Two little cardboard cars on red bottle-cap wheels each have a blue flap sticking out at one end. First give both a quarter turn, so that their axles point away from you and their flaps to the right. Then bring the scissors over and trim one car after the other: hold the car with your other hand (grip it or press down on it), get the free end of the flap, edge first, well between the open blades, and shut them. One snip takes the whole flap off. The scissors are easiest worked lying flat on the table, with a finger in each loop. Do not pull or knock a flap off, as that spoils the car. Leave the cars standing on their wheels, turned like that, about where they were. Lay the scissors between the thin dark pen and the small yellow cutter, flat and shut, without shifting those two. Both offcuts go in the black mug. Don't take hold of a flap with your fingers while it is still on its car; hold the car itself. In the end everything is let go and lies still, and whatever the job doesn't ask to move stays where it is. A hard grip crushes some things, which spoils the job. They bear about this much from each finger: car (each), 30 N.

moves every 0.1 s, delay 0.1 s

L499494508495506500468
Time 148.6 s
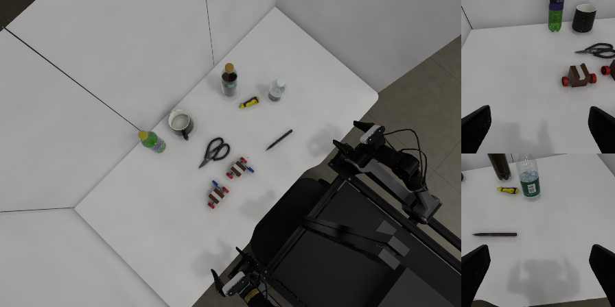C582 R602764308439553559574512566100 L496762200444554562576504565100

L499488515490512499468
L498484522487517499483
L499482527487519499500
L499485530488520498500
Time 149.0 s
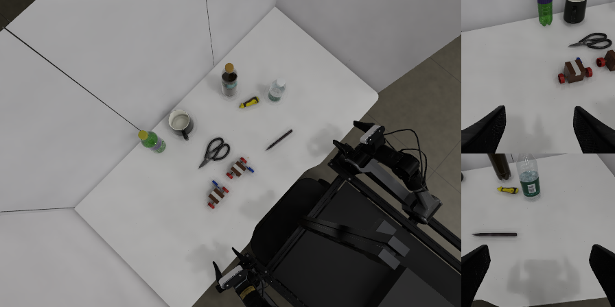C582 R602764308439553559574512566100 L495759204451562562583511555069

L499487532488520498500
L498489534488520498500
L497491535488520499500
L498494538489521499500
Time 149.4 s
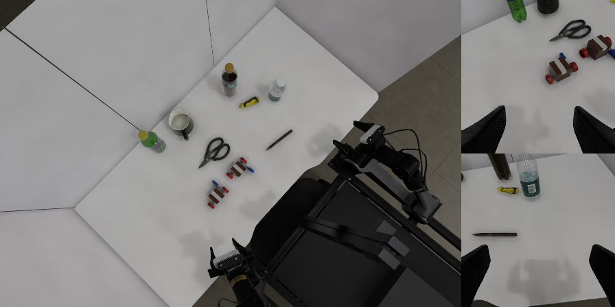C582 R602764308439553559574512566100 L494756214466572561593516533069

L500496540490521498500
L501500541490522498500
L501502543490521498500
L503505544490522498500
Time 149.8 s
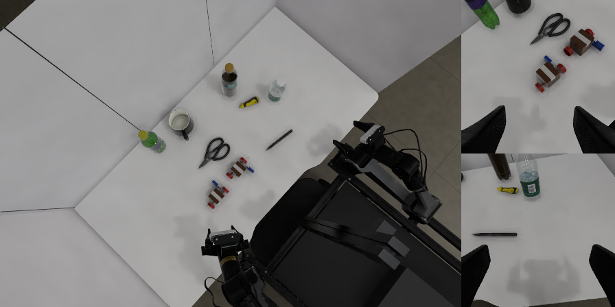C582 R602764308439553559574512566100 L493755227481580557598518508069

L504508544491521498500
L504506530494515498500
L506508530495514498500
L507511534494516498500
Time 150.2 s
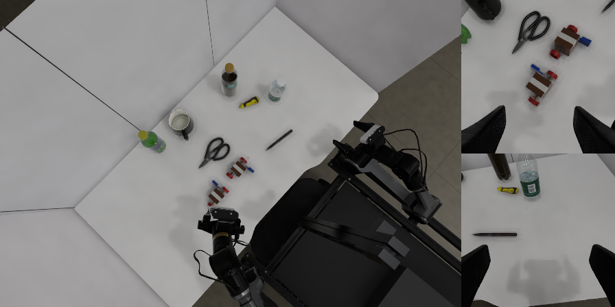C582 R602764308439553559574512566100 L493759239494587550598516485069

L507509529495514498500
L508512530495514498500
L510515533495516498500
L510514530495514497500
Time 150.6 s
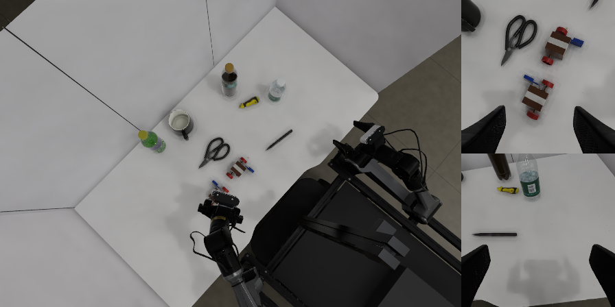C582 R602764308439553559574512566100 L494763249502590544594513469069

L511517530495514497500
L513520531495515497500
L513519528495514497500
L515522528495515497500
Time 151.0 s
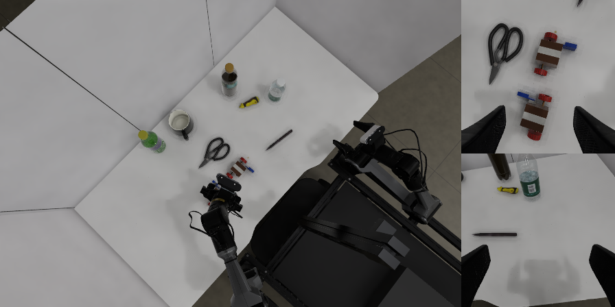C582 R602764308439553559574512566100 L497770258511593536588508453069

L516523528496515497500
L517523527496515497500
L513515519497510497500
L511512515498508498500
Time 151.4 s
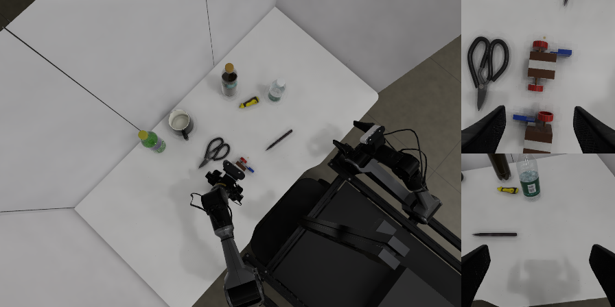C582 R602764308439553559574512566100 L500778267518594529580503440069

L511511513498507498500
L512513512498507497500
L512511511498506497500
L510509509499505498500
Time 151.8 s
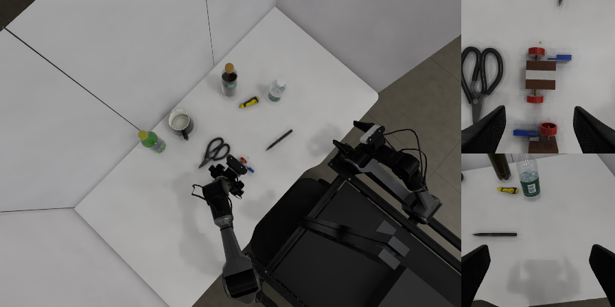C582 R602764308439553559574512566100 L503782270521595525575501434069

L509506508499505498500
L508506507499504498500
L508505508499504498500
L508505507499504498500
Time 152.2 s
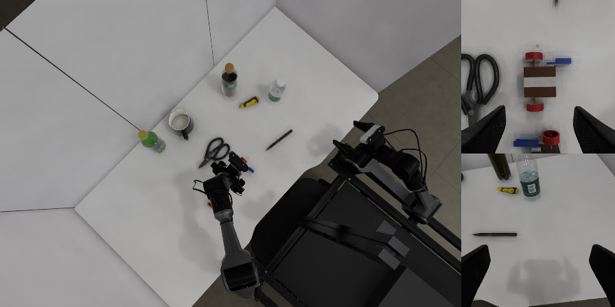C582 R602764308439553559574512566100 L504785273522595522572500430069

L508505506499503498500
L507503504500502498500
L506501503
L506499502
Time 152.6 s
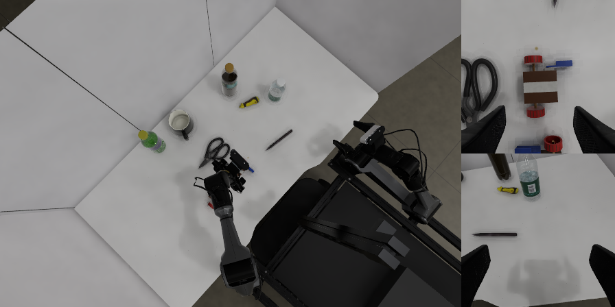C582 R602764308439553559574512566100 L505787274523595521570499428069

L505499502
L505499502
L504500501
L503500501
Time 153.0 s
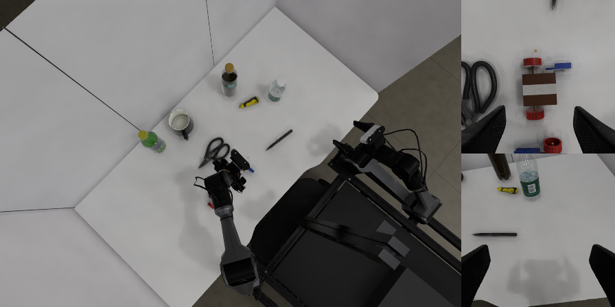C582 R602764308439553559574512566100 L506787274524595521570498428069

hold
hold
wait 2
L502510503500498500500
L505519506500496500500
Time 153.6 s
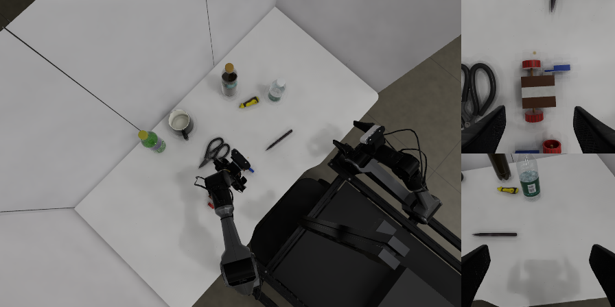C582 R602764308439553559574512566100 L506787275525595521569498428069

L506524507500494500500
L505524506499493500500
L503517504500494500500
L502514503500496500500
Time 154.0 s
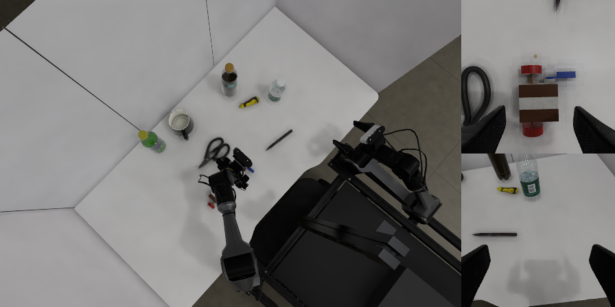C582 R602764308439553559574512566100 L508793277524595522572498431069

L501513502
L502513501
L502512501
L502511501
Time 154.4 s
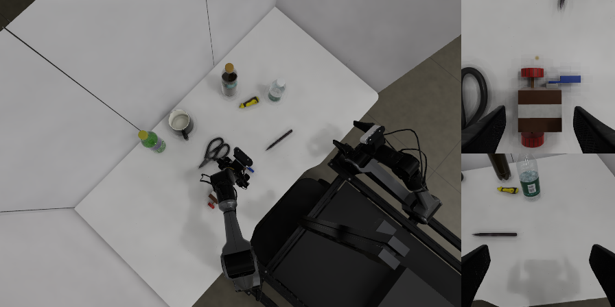C582 R602764308439553559574512566100 L509796278523595523573498432069

L501511501
L501511501
L501508500
L501505499
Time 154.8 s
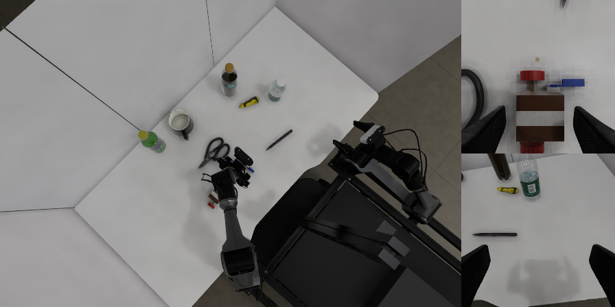C582 R602764308439553559574512566100 L510799278523595523573498432069

L500503499
L500503499
L500503498
L500503498
L500502499
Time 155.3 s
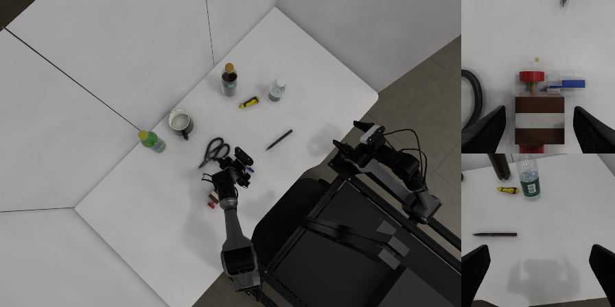C582 R602764308439553559574512566100 L510800278523595522574498432069

hold
hold
hold
L500500500500500500495
L500500500500500500495
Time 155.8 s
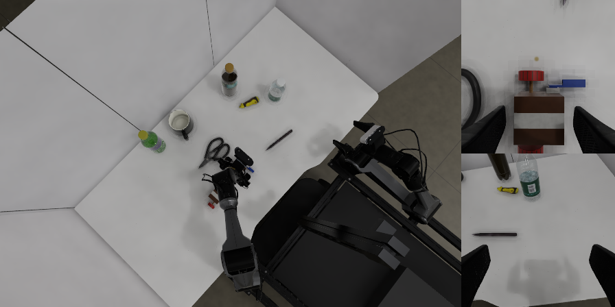C582 R602764308439553559574512566100 L510800278523595523574498433067

L500500500500500500492
L500500500500500500492
L500500500500500500492
L499500500500500500492
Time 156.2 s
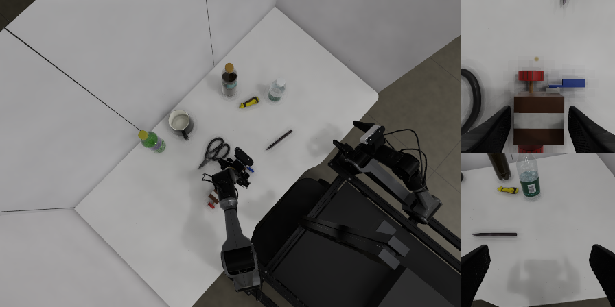C582 R602764308439553559574512566100 L510800278523595522574498433056

L499500500500500500492
L500500500500500500492
L500500500500500500492
L500500500500500500492
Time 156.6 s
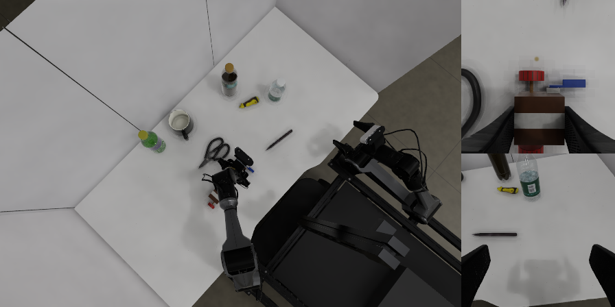C582 R602764308439553559574512566100 L510800278523595523574498433046

L500500500500500500495
L500500500500500500495
L500496500500500500506
L500493500
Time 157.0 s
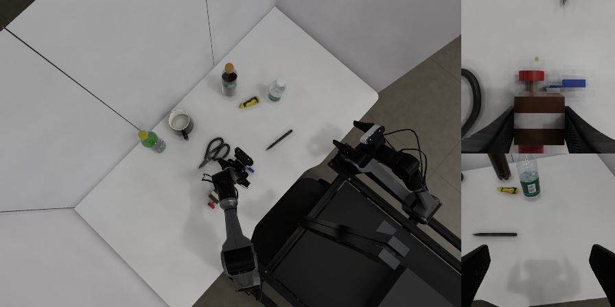C582 R602764308439553559574512566100 L510800278523595523574498433046

L500492498500492499500
L499491497500484499500
L499492496500478500500
L498493496501476501500
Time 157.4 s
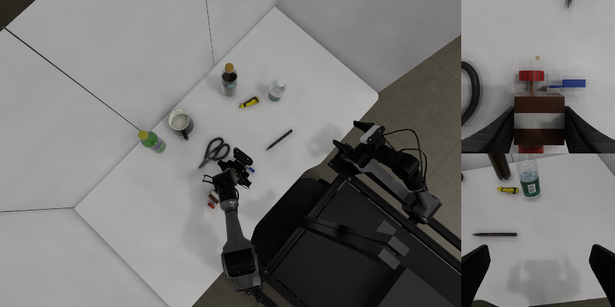C582 R602764308439553559574512566100 L510799277522595523581496441046

L498495497502475501500
L497495497502475501500
L497495498502475501500
L497494498502475501500
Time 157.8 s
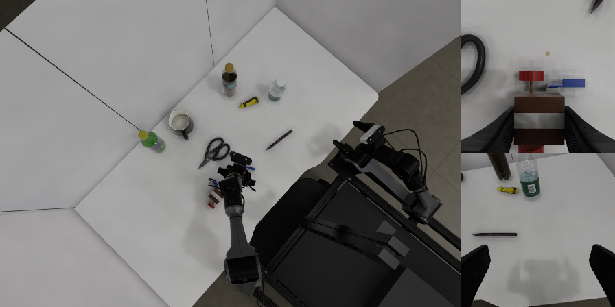C582 R602764308439553559574512566100 L510799275514595528594496467046

L497494498502475501500
L497494498502475501500
L496494498502475502500
L496494498502475502500
